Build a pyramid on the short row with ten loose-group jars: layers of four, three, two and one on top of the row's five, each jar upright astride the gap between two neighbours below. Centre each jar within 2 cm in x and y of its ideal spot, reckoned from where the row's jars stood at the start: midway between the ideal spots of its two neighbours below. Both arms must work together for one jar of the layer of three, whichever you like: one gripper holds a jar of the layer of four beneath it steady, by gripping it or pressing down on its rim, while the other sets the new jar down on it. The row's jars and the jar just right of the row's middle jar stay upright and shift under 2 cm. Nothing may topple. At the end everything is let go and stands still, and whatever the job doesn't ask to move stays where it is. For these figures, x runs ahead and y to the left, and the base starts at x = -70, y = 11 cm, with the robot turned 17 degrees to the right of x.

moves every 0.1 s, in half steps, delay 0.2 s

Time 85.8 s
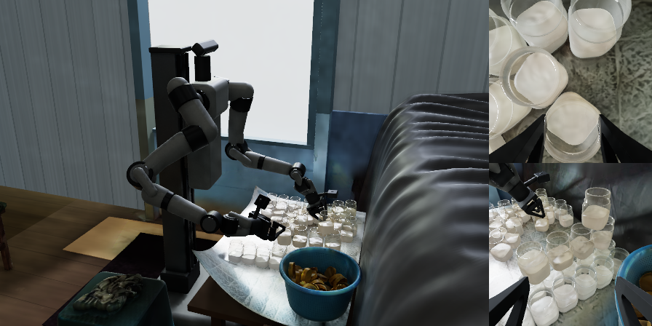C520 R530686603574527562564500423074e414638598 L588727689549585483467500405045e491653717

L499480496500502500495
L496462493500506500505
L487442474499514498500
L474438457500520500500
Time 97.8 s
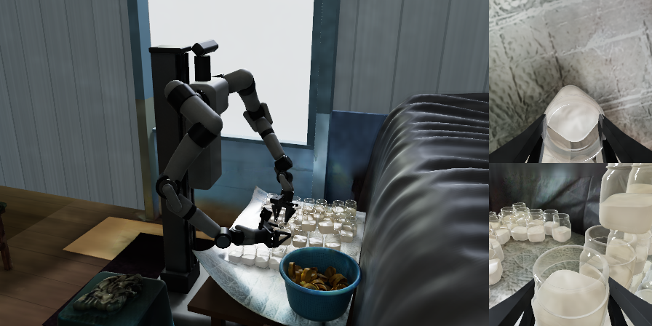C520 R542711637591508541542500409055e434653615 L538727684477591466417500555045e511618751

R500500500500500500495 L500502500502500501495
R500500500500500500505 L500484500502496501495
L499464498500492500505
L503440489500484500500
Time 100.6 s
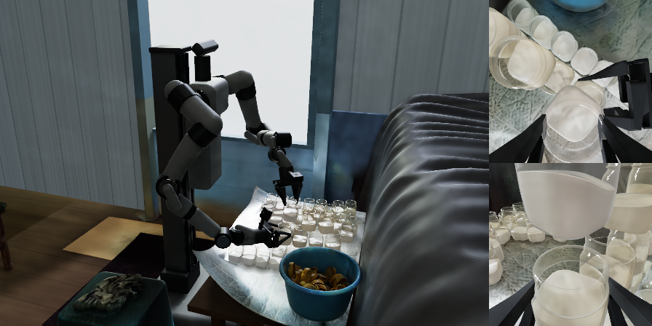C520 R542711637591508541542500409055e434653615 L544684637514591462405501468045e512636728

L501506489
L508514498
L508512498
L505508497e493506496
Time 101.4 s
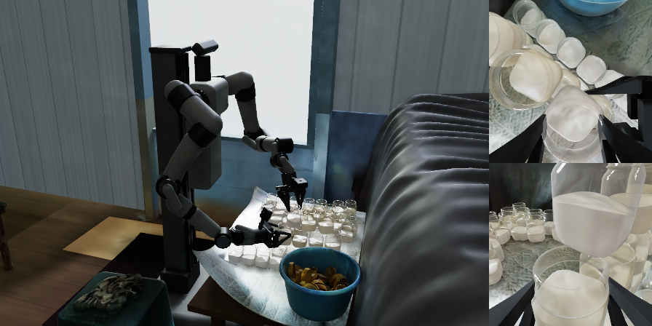C520 R542711637591508541542500409055e434653615 L548688634516592464407502464045e510640722

L497510495
L495510497
L494508502
L496506501
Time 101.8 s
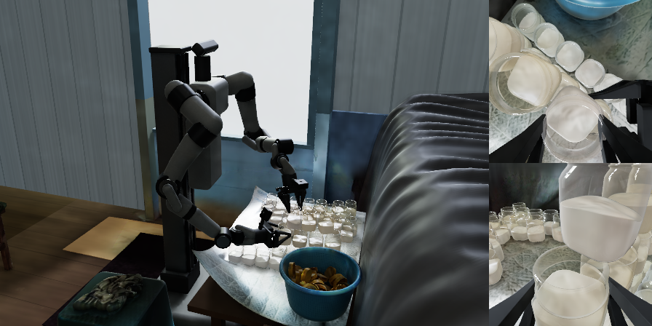C520 R542711637591508541542500409055e434653615 L548688633516591462407501463045e510640722

L494506502
L496506501
L494506502
L494506502
L496506501
L496506501
L496506501
L494506502
L494506502
L496506501
L496504501501500502519
L496504501501500502519
L496480499500500500512
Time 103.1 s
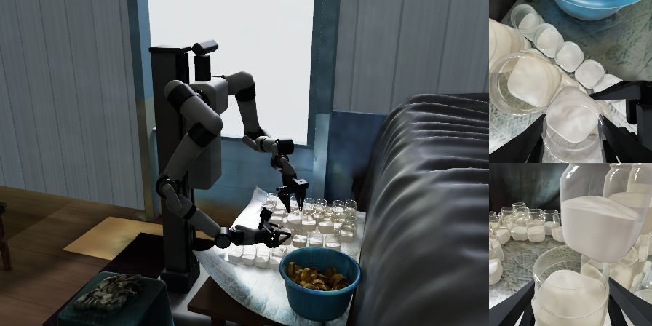C520 R542711637591508541542500409055e434653615 L548689633516591462407501464047e510640721

L499454498
L507460527498504501500
L516476554500508500500
L517494549504504499500
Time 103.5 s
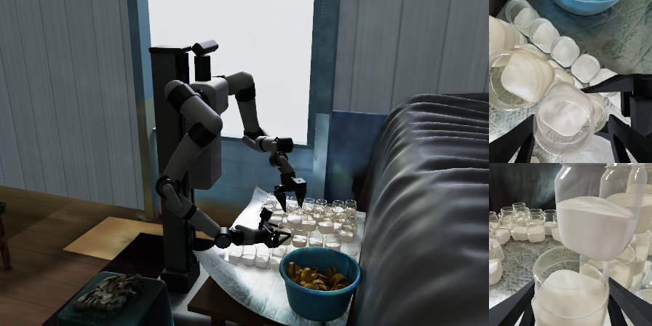C520 R542711637591508541542500409055e434653615 L546686634513592463406500465062e510639723

L518504545501504498500
L510512547498510499500
L515522571503510497500
L517526570505510497500
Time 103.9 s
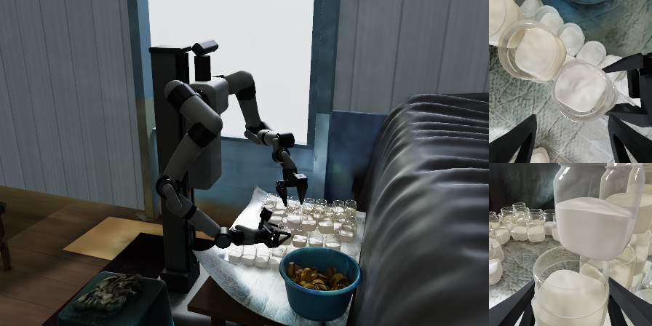C520 R542711637591508541542500409055e434653615 L548687643511592462405499469062e512634732

L517524564503510497500e514440552
L517526564503510497500e510444545
L518530568504508499500
L517532564504510499500
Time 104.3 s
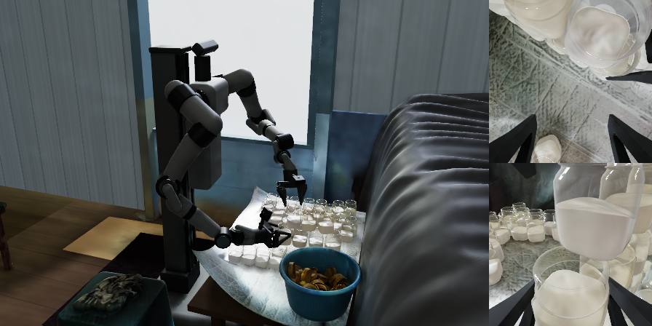C520 R542711637591508541542500409055e434653615 L549693656508593463403499476062e514623744

L515534562504510499500
L516532562503510497500
L515534562503510497500
L514536560504510499500
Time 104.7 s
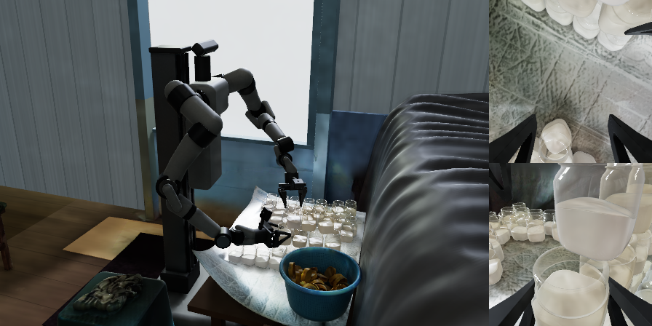C520 R542711637591508541542500409055e434653615 L550701669505593465401499483062e513616751

L513536557504510499500
L511534549503508497500
L508528539501506498500
L504524530500506500500
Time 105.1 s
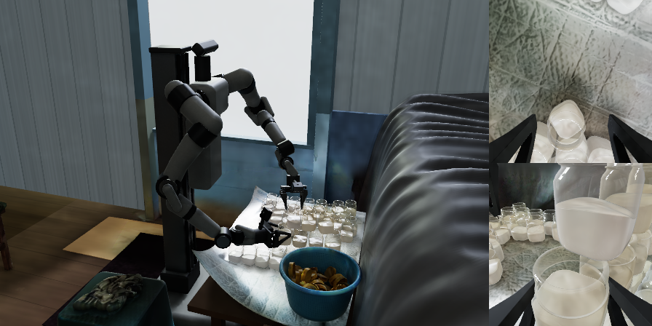C520 R542711637591508541542500409055e434653615 L553709681503594467400500491062e512612754

L503516520
L506512513502502499500
L505512509501504498500
L506512507
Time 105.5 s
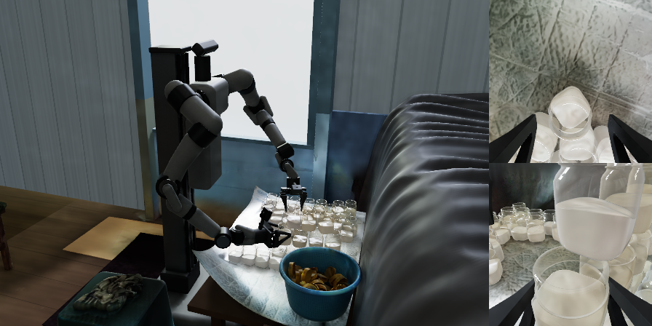C520 R542711637591508541542500409055e434653615 L553714687502595468400500494062e511612755

L503510503
L503510503498502501500
L504508501
L507508502499502498500
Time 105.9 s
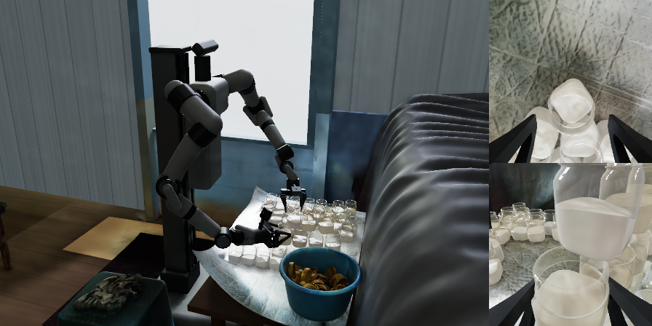C520 R542711637591508541542500409055e434653615 L553718690501595469400500496062e511612755

L508504498
L507500494
L506496492
L508494492
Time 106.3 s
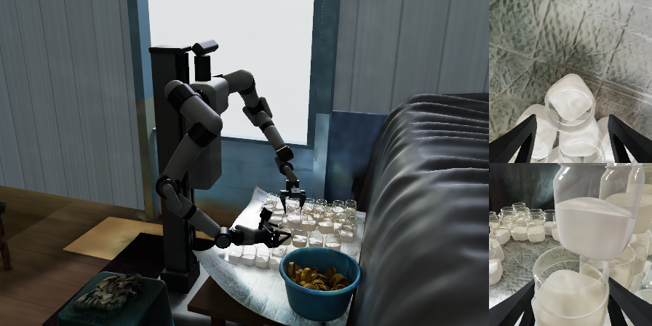C520 R542711637591508541542500409055e434653615 L552720692501595470400500497062e510613755

L508494492
L504496493
L502498493
L501498498
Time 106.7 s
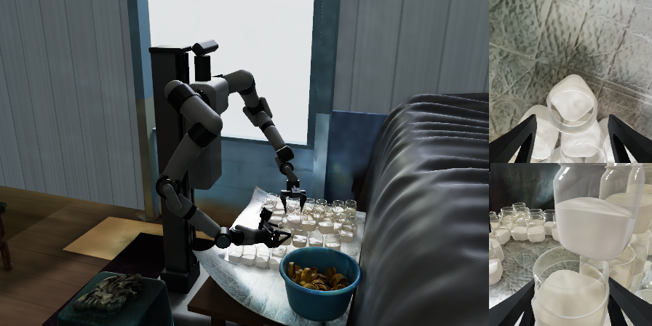C520 R542711637591508541542500409055e434653615 L553719692501595469400500497062e510613755

hold
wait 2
L499510498500502500507
L497518497500502500507
L496526499
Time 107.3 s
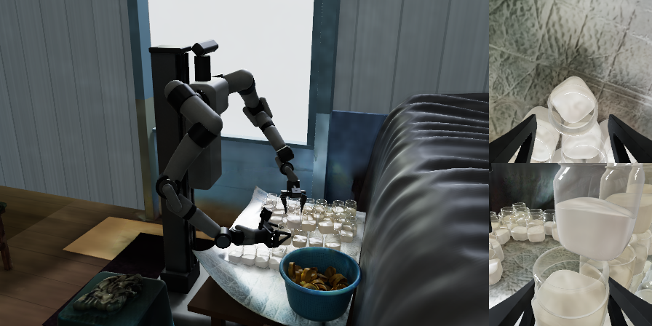C520 R542711637591508541542500409055e434653615 L553719691501595469400501497063e510613755

L496526501
L499522502
L498514499
L498514499
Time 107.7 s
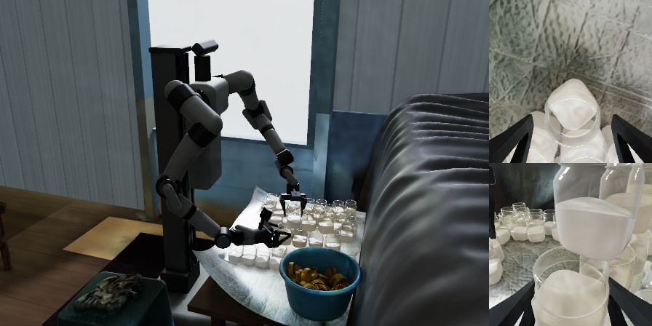C520 R542711637591508541542500409055e434653615 L553724691501595469400501498068e510616753

L498516501
L499518502
L498514501
L498508501
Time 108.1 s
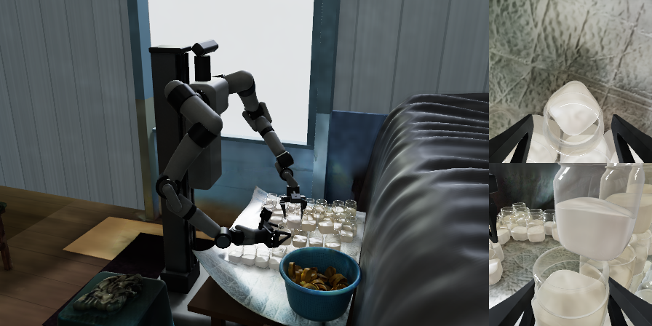C520 R542711637591508541542500409055e434653615 L553726690501595469400501498068e510618752

hold
hold
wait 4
R500500500500500500520 L500500500500500500495
R500500500500500500520 L500500500500500500495
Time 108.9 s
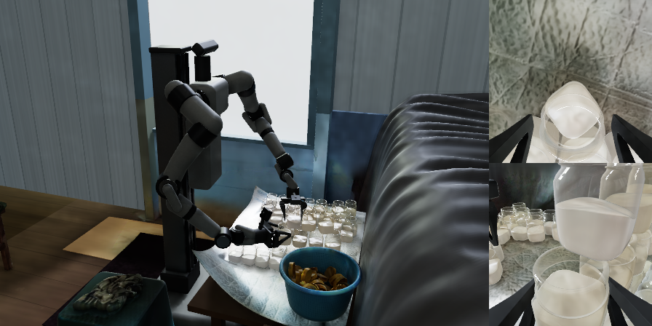C520 R542711637591508541542500409055e434653615 L553727690501595469400500498068e510619752

R500500500500500500514 L500500500500500500490
L500500500500500500490
L500500500500500500490
L500500500500500500490
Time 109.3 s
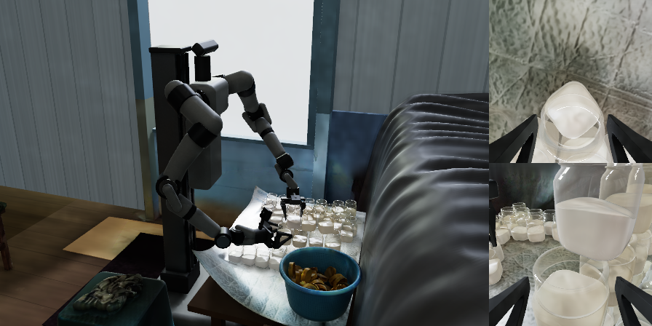C520 R542711637591508541542500409074e434653615 L553727690501595469400500498057e510619752

L500500500500500500490
L500500500500500500490
L500500500500500500490
L500500500500500500495
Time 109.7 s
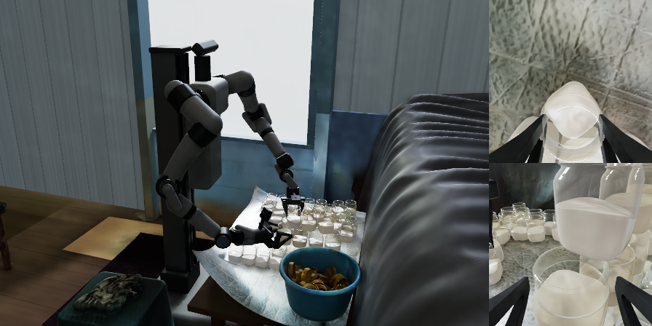C520 R542711637591508541542500409074e434653615 L553727690501595469400500498045e510619752

L500500500500500500495
R486498493 L500480500500500500495
R474496486 L499460498500500500505
R458492482 L502438491
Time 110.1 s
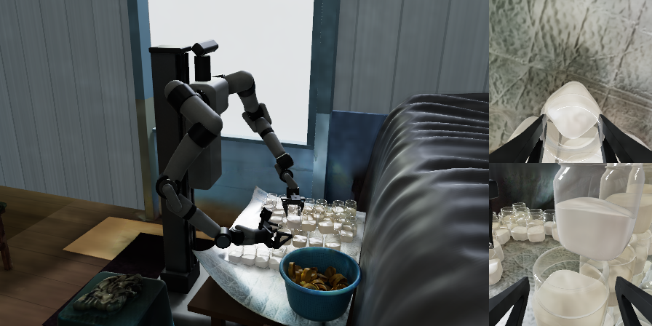C520 R542711637591508542542500409074e433652615 L553727690501595469400500498044e510618752

R450488476 L511426489
R460488482 L513436488
R462486481 L512440484
R459480478 L507438480
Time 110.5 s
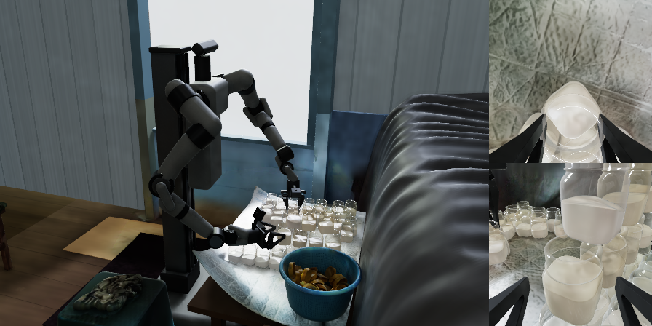C520 R534710634590508542542500409074e427650612 L553716688501595468400500498044e511613755

R452478474 L508428469
R469488483e486478462 L511452480
R470484487e490474455 L509454479
R466474482 L505446472
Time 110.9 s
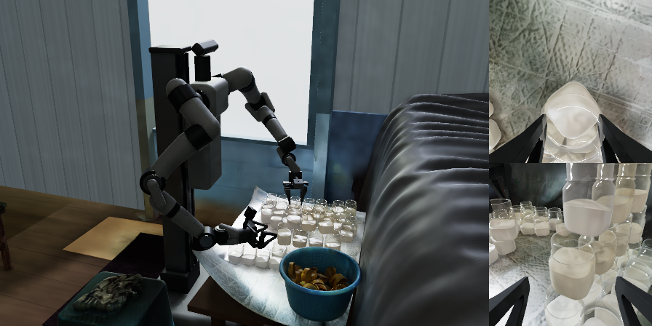C520 R526707630590508542542500409074e421646607 L555705683502595468400501498044e513608756

R459468472 L509430454
R471484485 L511452470
R478488494e502476462 L508456469
R480480489e509472454 L507448463
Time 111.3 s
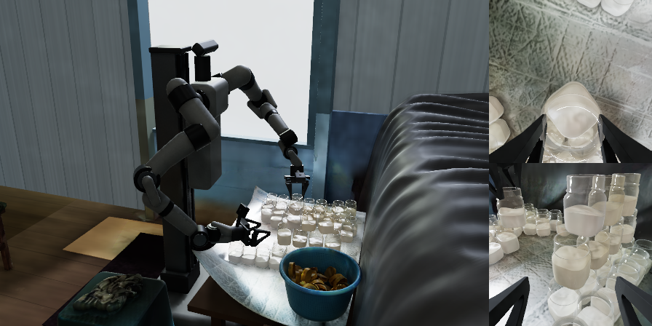C520 R519703627590508543543499410074e418640599 L555696678501595469400500498044e515605755

R477478483 L512432445
R490482484 L510452460
R492488492 L511458464
R490490494e517484471 L507452457
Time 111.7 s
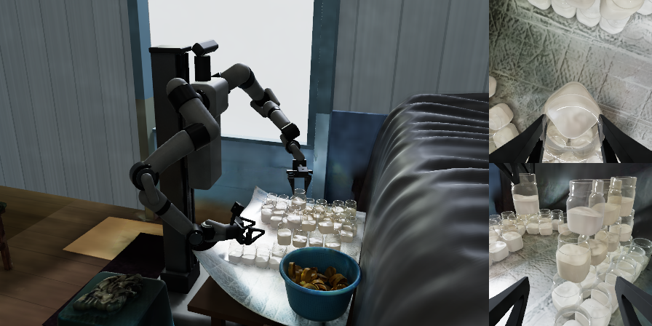C520 R515701625590509543543499410074e417636593 L557687671501595469400500498044e518604752

R490488494e522482465 L513438441
R498492492 L511452456
R503496489 L510460460
R501496496 L509460454
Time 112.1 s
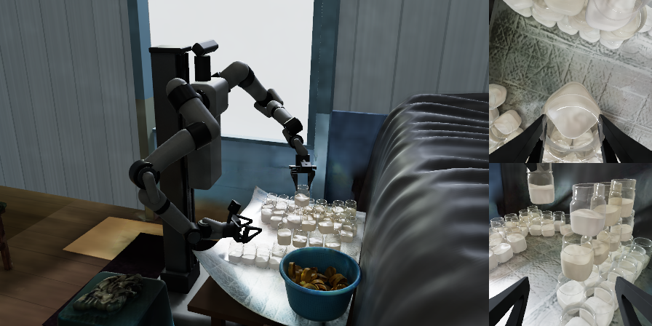C520 R512699626590508542542501409074e419633589 L559679663501595469400500498044e522604747

R501498498e515496488 L514446434
R501498498e519496485 L512462458
R503498497 L512468458
R501498496 L512472451
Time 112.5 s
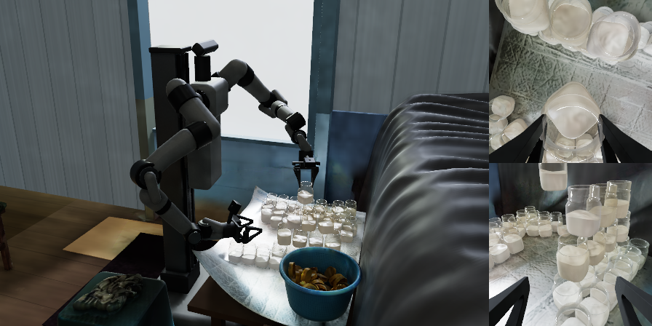C520 R513699625591508542542501409074e420632587 L560672654501595469400500498044e527605741

L515460432
L508468452
L513478455
L517486448
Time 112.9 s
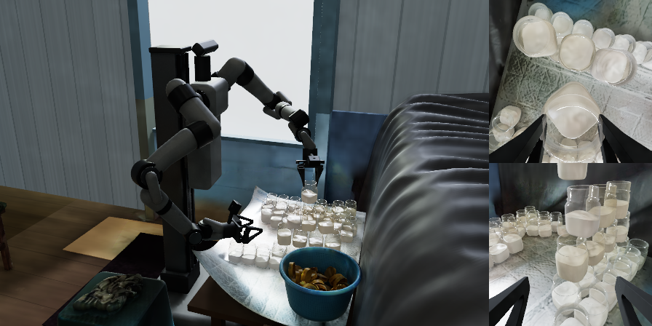C520 R513698624591508542542500409074e421632586 L563667644501595468400500498044e531605732

L515482430
L507482448
L508492461
L513504470e511486464
